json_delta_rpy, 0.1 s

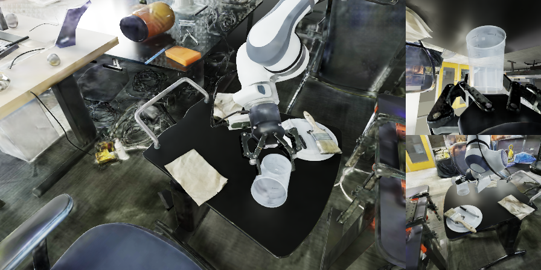R 419 194 94, -48 73 -49, -83 -56 -1, 78. Camera 406 595 566, 33 -65 -69, -90 -44 -2

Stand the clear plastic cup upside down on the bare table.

{"arm": {"position": {"x": 0.4, "y": -1.3, "z": 2.1}, "grip": 1.00}}
